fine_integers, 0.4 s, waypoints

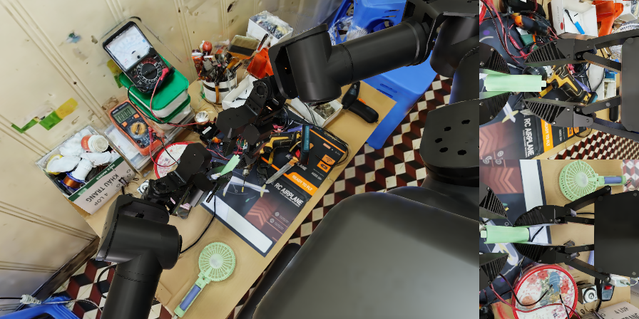R 347 -197 176, 8 47 -88, 99 -17 0, 40. L 353 -156 152, -13 -73 -67, -98 17 0, 20. Camera 160 28 856, 24 -31 -92, -80 -60 0
34726,-19687,17569,-21194,-17869,-5412,4010,35277,-15644,15182,15494,-18453,6922,2011

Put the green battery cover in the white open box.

34762,-19606,17135,-21242,-17861,-5363,0,35272,-15694,15198,15515,-18455,6920,161
